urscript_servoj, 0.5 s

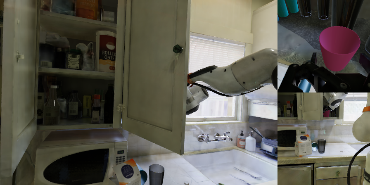R joints -13 8 9 -107 62 174 114, 769 -110 597, 88 5 -48, 4 -100 -3, 88. Camera 90 512 746, 84 -55 -1, -55 -84 4
servoj([-0.2218, 0.1468, 0.1514, -1.8606, 1.0899, 3.0315, 1.9957])
rq_move(0)

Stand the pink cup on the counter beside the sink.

servoj([-0.2167, 0.2264, 0.1552, -1.7801, 1.0682, 3.0390, 1.9782])
